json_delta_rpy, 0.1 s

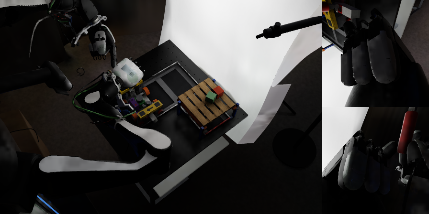R 389 115 135, 17 84 -52, -98 8 -19, 15, tips 37 92 69, 37 51 73, 23 74 6, 39 72 -7, 54 70 -20. L 391 204 144, -2 -100 3, 30 -4 -95, 87, tips 30 -130 77, 33 -17 81, 19 -74 13, 34 -73 0, 48 -73 -14. Camera 27 -540 1142, 33 39 -86, 76 -65 0

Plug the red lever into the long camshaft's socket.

{"right": {"position": {"x": 0.5, "y": -0.6, "z": 0.1}, "grip": 0.00}, "left": {"grip": 0.97}}
